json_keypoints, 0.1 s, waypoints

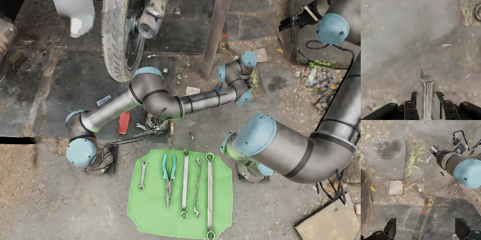R 510 -452 458, 43 13 -90, -27 96 1, 88. L 482 -373 20, 8 -15 -99, 47 88 -9, 31. Camera -150 -22 1049, 36 1 -93, 4 -100 1
{"right": {"points": [459.1, -467.1, 565.8, 524.6, -503.3, 457.6, 495.7, -399.7, 459.0]}, "left": {"points": [471.5, -355.3, 138.0, 493.7, -350.4, 17.4, 469.6, -395.6, 22.1]}}

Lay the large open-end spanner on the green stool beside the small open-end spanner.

{"right": {"points": [459.8, -466.9, 566.0, 525.4, -503.2, 457.9, 496.5, -399.6, 459.1]}, "left": {"points": [476.7, -353.9, 128.8, 498.6, -348.5, 8.2, 474.7, -393.3, 12.7]}}
